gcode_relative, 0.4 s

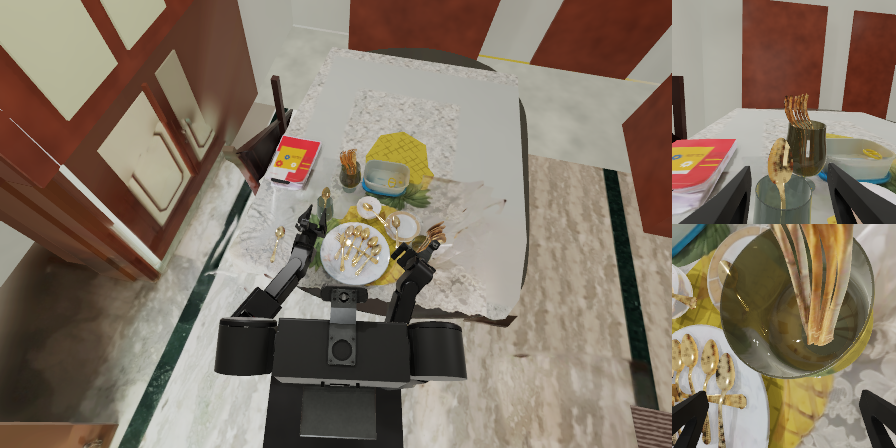R 373 -239 119, 60 -3 -80, -52 -78 -36, 99. L 532 90 167, 94 -25 23, -28 -96 8, 49. Camera -132 13 1248, 49 1 -87, 4 -100 1

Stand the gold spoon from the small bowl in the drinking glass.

T2 G91 G1 X-39.3 Y9.9 Z11.7 A-0.2 B0.4 C-0.4 S56.2
